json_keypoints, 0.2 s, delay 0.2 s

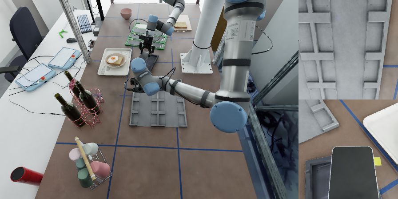R 454 -3 80, 21 41 -89, 87 -49 -2, 76. L 445 430 171, -1 -35 -94, 100 -1 0, 88. Camera 369 1127 995, 3 -58 -82, -100 -4 -1
{"right": {"points": [427.9, -52.5, 186.4, 411.8, 20.4, 80.9, 495.6, -26.8, 79.3]}, "left": {"points": [446.1, 472.1, 283.2, 499.0, 429.1, 170.7, 391.5, 430.6, 171.0]}}

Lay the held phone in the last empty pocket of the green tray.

{"right": {"points": [421.8, -212.1, 182.4, 445.8, -154.0, 76.6, 481.8, -195.9, 76.2]}, "left": {"points": [446.2, 473.5, 284.0, 499.1, 430.7, 171.5, 391.6, 432.2, 171.8]}}
